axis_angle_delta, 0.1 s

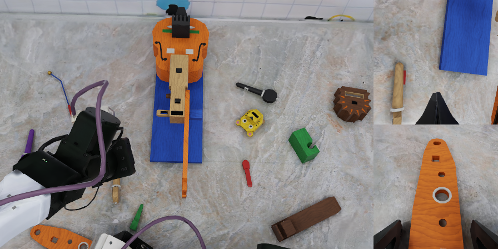R 137 159 13, 30 81 -50, 94 -34 0, 65. L 315 118 106, 50 -28 -82, 11 -92 38, 0. Camera 1 8 841, 47 -2 -88, 1 -100 2

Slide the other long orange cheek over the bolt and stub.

right position: 0.0 0.0 -0.1; rotation: -0.36 -0.11 -0.93 0.2; gripper: 6.2
left position: 0.0 0.0 0.0
